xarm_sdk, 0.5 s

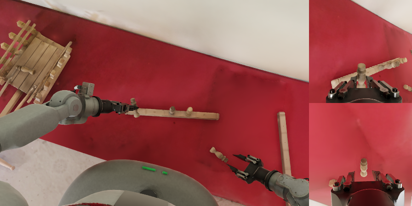R 318 -253 55, 25 64 -73, -93 37 0, 42. L 404 154 75, 35 -61 -71, -10 -78 62, 20. Camera 129 -10 1250, 26 8 -96, 29 -96 0
right.set_servo_cartesian([318.3, -253.4, 55.2, -179.8, 43.1, -111.4])
right.set_gripper_position(366)
left.set_servo_cartesian([404.4, 153.7, 74.8, 138.6, -19.6, 9.2])
left.set_gripper_position(180)

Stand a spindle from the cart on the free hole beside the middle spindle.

right.set_servo_cartesian([318.2, -253.4, 55.2, -179.9, 43.1, -111.5])
left.set_servo_cartesian([418.7, 87.7, 97.0, 164.9, -58.1, -31.0])
left.set_gripper_position(0)
